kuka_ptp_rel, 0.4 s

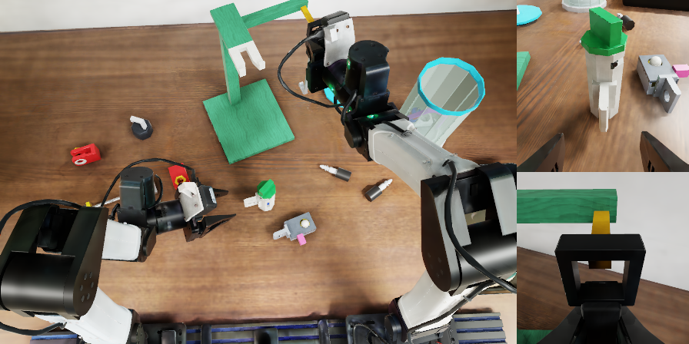R joints 12 102 60 27 -8 -2, 519 -114 220, 90 34 -26, 35 -94 0, 18. L joints -7 99 18 37 61 41, 253 69 65, 25 -91 -34, -96 -27 1, 49. Camera -1 5 890, 36 0 -93, -4 -100 -1

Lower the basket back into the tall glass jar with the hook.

R: PTP_REL {A1 0.07, A2 0.96, A3 1.23, A4 -0.28, A5 0.07, A6 0.02}
R: GRIP(0.0)
L: GRIP(50.2)
